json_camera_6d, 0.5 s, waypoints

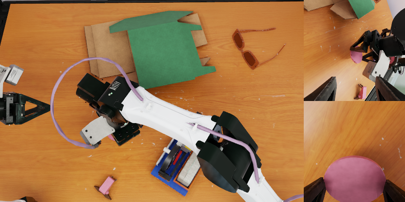R -96 77 830, -12 36 93, -58 -79 23, 67. L -265 14 711, 80 -1 60, 60 8 -79, 46. Camera 850, -2 -40 -92
{"right": {"position": [-0.096, 0.077, 0.830], "rotation": [-0.809, 0.506, -0.299, -0.575, -0.785, 0.229], "gripper": 0.067}, "left": {"position": [-0.265, 0.014, 0.711], "rotation": [0.044, -0.997, -0.068, 0.602, 0.081, -0.794], "gripper": 0.046}}

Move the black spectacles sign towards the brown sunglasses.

{"right": {"position": [-0.073, 0.099, 0.853], "rotation": [-0.774, 0.585, -0.244, -0.633, -0.712, 0.303], "gripper": 0.062}, "left": {"position": [-0.266, 0.014, 0.714], "rotation": [0.053, -0.995, -0.079, 0.600, 0.095, -0.794], "gripper": 0.045}}
